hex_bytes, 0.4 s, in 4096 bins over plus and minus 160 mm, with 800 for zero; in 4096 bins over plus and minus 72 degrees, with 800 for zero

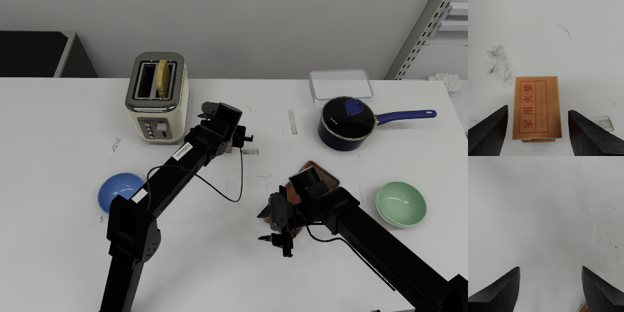R 76 809 258, -67 74 0, 2 1 100, 54. L -22 796 545, 12 73 68, 98 1 -18, 50. Camera 902, 0 87 50, 100 -1 0

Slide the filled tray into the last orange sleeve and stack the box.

80080080080080080063D87E7EC4BF8008038026A5
